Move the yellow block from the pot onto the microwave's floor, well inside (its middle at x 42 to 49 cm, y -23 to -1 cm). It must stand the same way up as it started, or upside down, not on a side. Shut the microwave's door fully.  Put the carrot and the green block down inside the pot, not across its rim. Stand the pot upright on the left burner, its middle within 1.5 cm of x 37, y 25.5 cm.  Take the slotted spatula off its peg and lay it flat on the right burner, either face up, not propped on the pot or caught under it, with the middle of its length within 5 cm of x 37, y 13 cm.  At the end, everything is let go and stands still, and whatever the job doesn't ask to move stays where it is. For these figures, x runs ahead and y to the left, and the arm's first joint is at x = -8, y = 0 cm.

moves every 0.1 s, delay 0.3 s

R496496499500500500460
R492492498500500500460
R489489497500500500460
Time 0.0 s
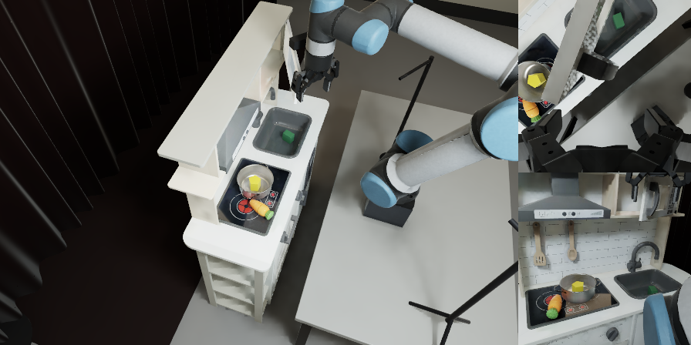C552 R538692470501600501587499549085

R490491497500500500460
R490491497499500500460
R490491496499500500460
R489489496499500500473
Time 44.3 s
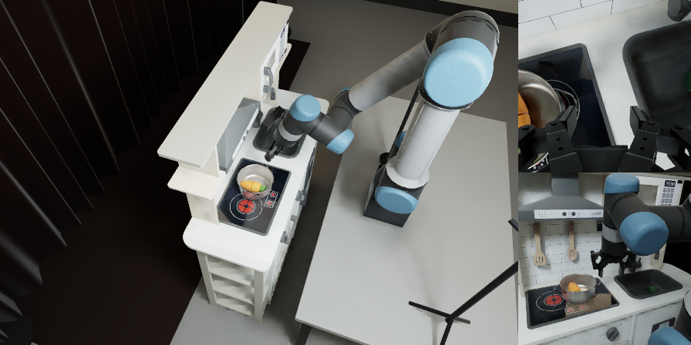C552 R512752464474594524560496580056

R503511525499501496500
R508522550497502493500
R515531571494503491500
R524537582492504492500
R531538583491504493500
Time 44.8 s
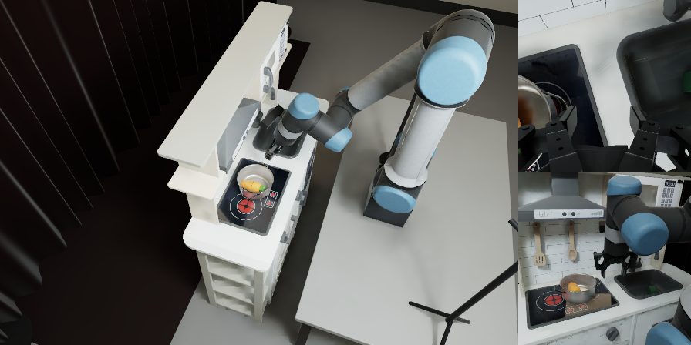C552 R513755472478595523560495579056

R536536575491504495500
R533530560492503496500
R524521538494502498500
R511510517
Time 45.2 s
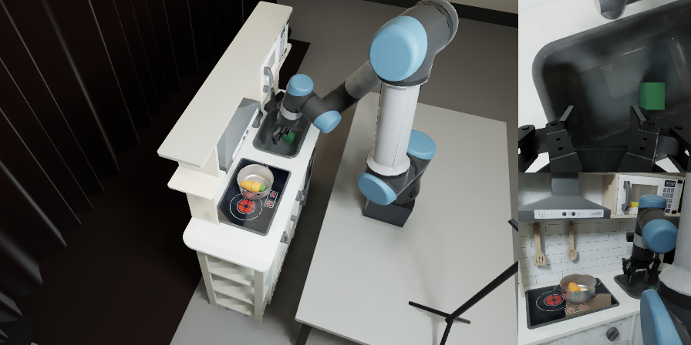C552 R521766498487598515564497577056

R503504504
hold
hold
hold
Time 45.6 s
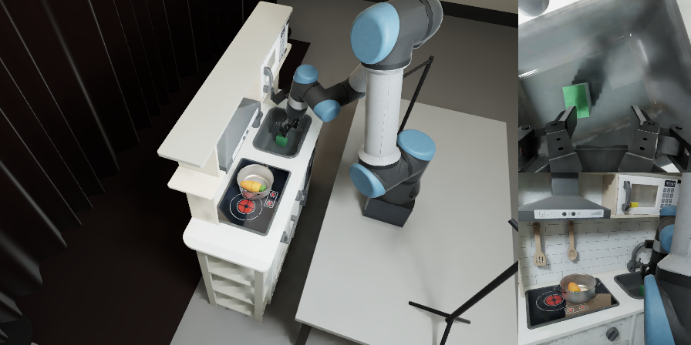C552 R529773511490599509565500576056

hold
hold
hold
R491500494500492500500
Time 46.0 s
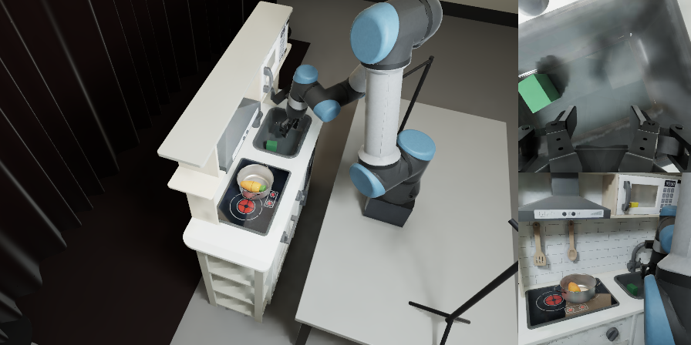C552 R529773511490599509565500576056

R472500480500475500500
R455500467500460500500
R458501467500462500500
R478501481500480500500
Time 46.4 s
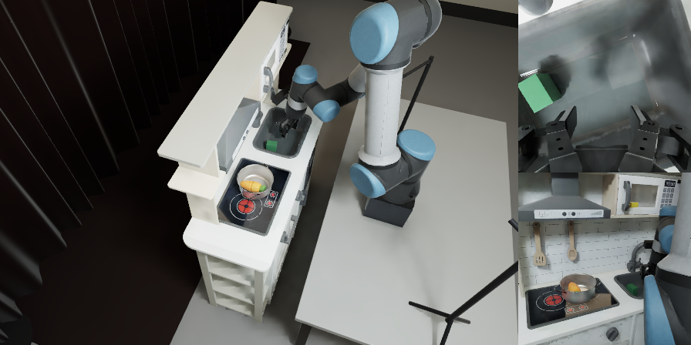C552 R527773510489599508561500580056

R494501494500494500500
hold
hold
hold
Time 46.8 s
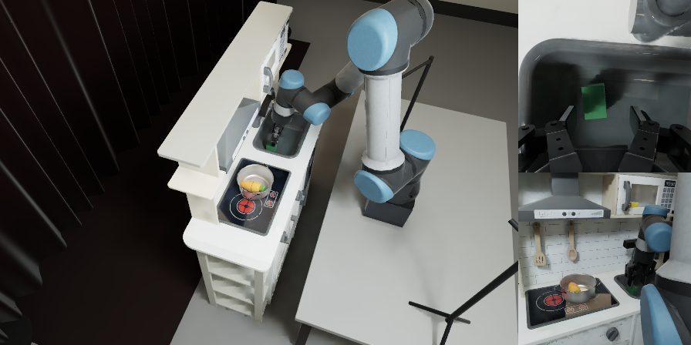C552 R515773501487599504528500596056

hold
R498503497501498504487
R495505495502496508487
R494509494502495510489
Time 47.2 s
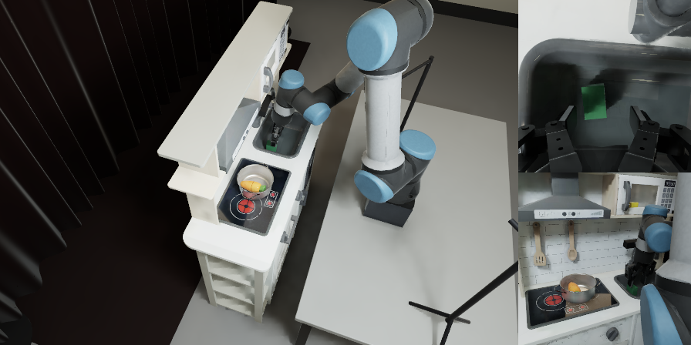C552 R515773501487599504527500596056

R494510495502496509500
R497511497501497506500
R498510498501498503500
R500507500
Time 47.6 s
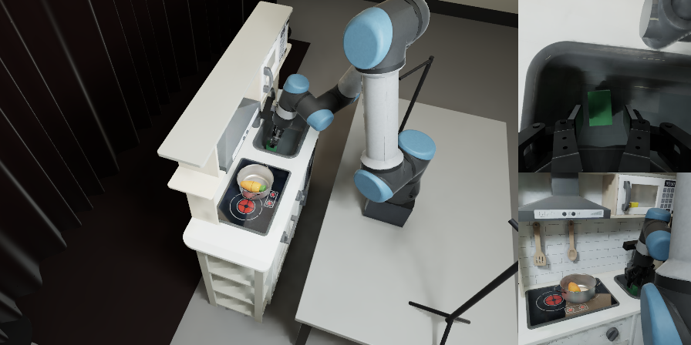C552 R513776499476597505522500598043

R500505500
R501502500500500500460
R501500499500500500460
R501499499500500500460
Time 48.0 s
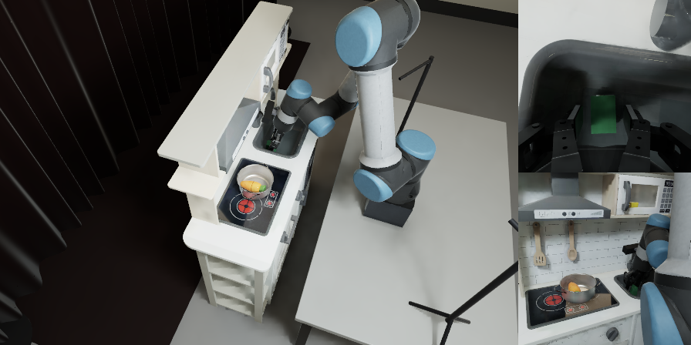C552 R512778499473596506520500598043

R500499500500500500474
R500498500500500500476
R500498500500500500476
R501494500500500500476
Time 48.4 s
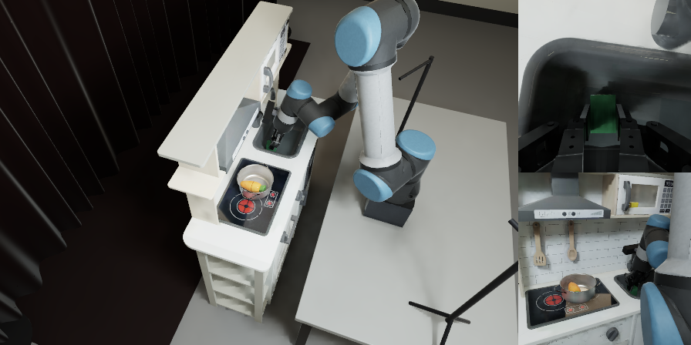C552 R513779499473596506520500598024

R501490500
R502485500
R502484499
R501483498
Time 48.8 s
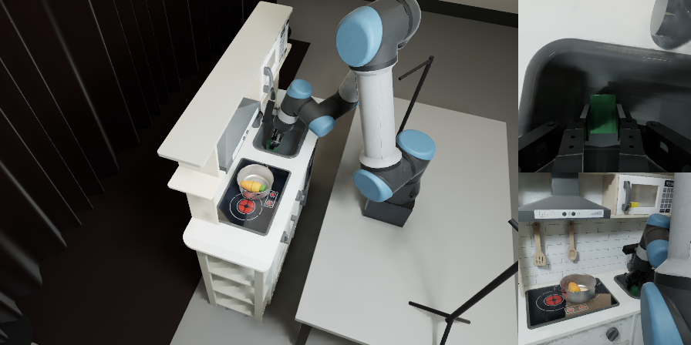C552 R513777499474596506520500598024

R501483498
R500484496
R500484495
R499485493
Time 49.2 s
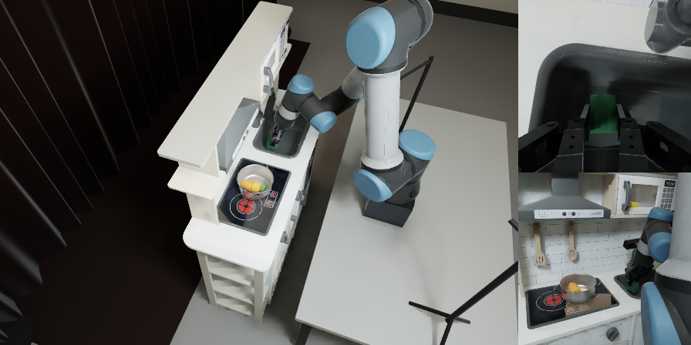C552 R513772498474596505520500598024

R499485492
R498486491
R498486490
R498487490
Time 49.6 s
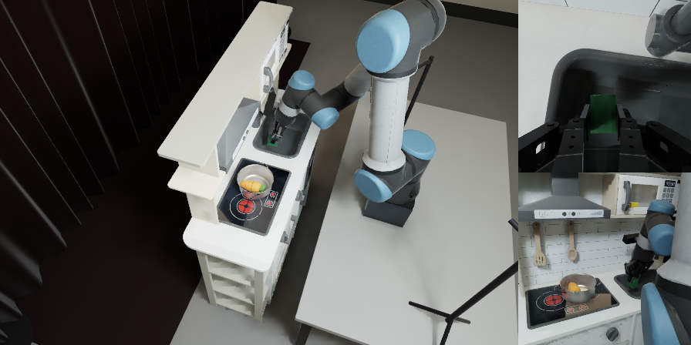C552 R513767496473596505520500598024

R498486490
R498486491
R498486491
R498491494
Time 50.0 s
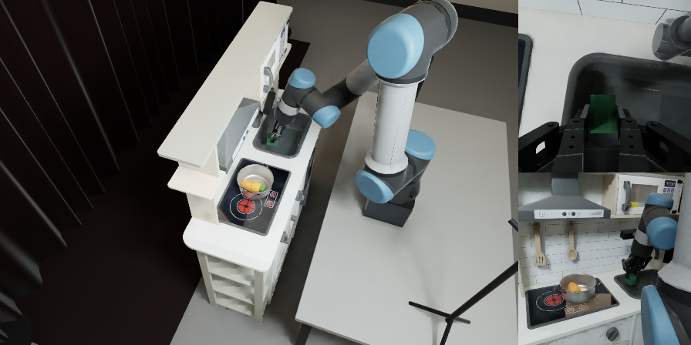C552 R513763493474596505520500598024

R499495497
R499498500
R499498501
hold
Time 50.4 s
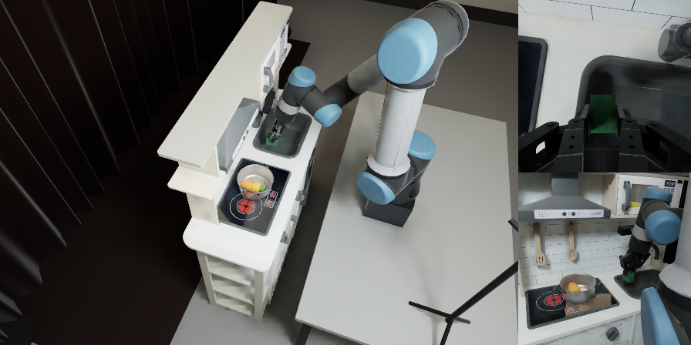C552 R512759490474596505520500598024

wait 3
R501491480504501503490
R507474437511502509490
R518460401516502516490
R523463409513502516490
R516481452506501509490
R505495488
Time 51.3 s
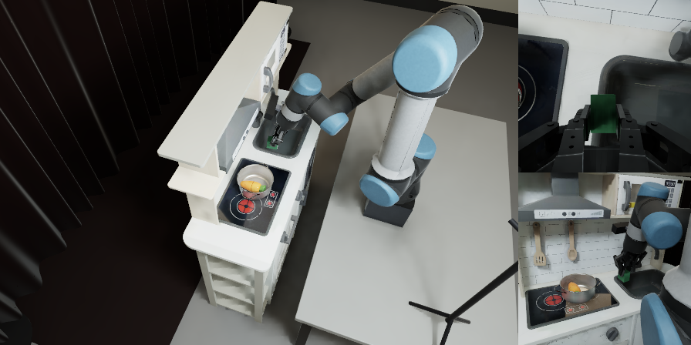C552 R514751472465592517523491597024

hold
hold
hold
R489499494503492499490
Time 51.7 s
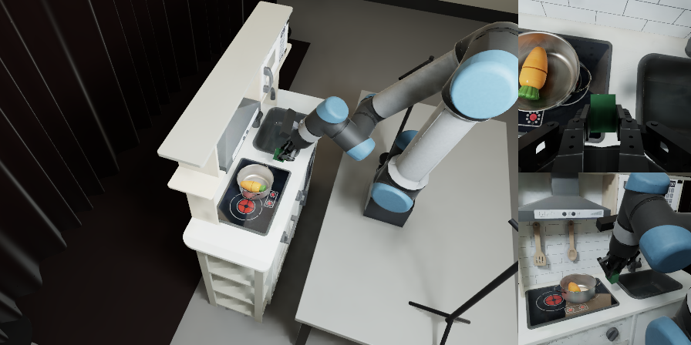C552 R518746460458588522524488596024

R465496478511476496490
R443494459518462494490
R447496457517464494490
R471499474509480497490
R492501492503494499490
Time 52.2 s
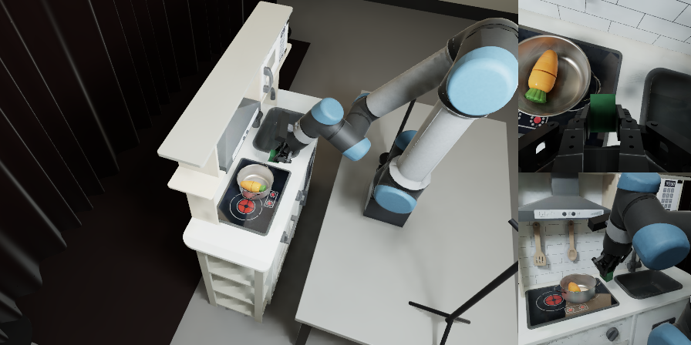C552 R511745455456587521507480598024

hold
hold
hold
hold
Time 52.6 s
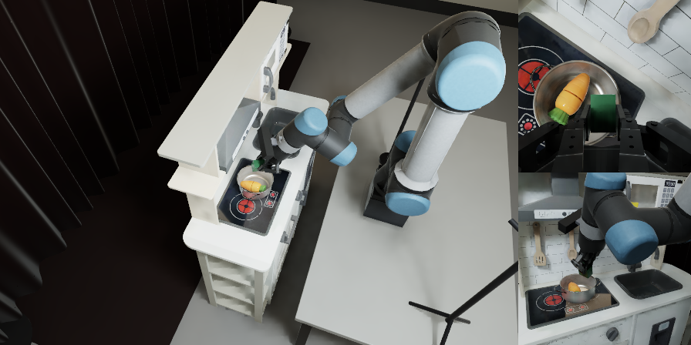C552 R500744447455587521483469593024

R499505500
R498509501
R496513501
R496514501
R497516501
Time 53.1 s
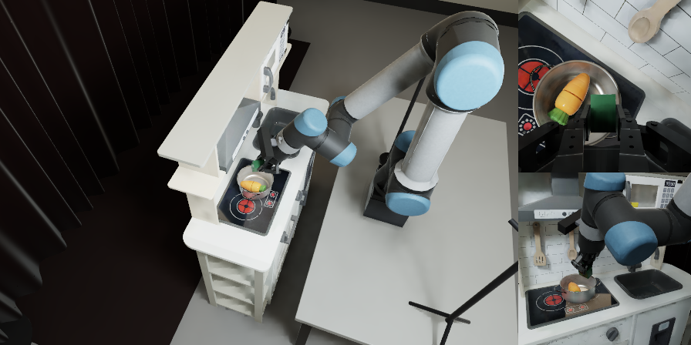C552 R500745447455587521483469593024

R498516501
R500516501
R501515500
R501511500
